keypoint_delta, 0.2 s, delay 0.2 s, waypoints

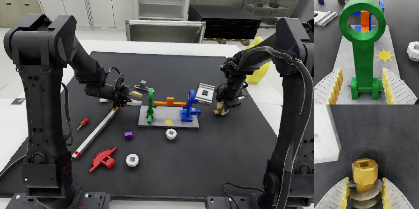R 309 503 553, -3 100 8, 31 8 -95, 27. L -58 421 517, 96 26 1, 0 1 -100, 35. Camera 522, 2 65 76, 100 -4 0

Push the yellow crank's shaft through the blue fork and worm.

R501469499508503473491498524 L500500500500499496499500505
